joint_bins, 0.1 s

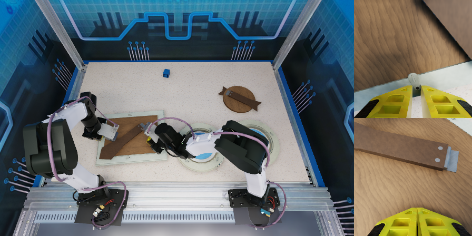R joints 58 115 57 21 0 -1, 246 129 31, 39 69 -61, 87 -49 0, 0. L joints 14 94 56 -52 -2 113, 263 361 32, -2 4 -100, -97 23 3, 8. Camera -108 4 844, 50 0 -87, 0 -100 0

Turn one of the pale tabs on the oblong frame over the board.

128 128 128 128 128 128 0 127 126 136 116 128 125 76
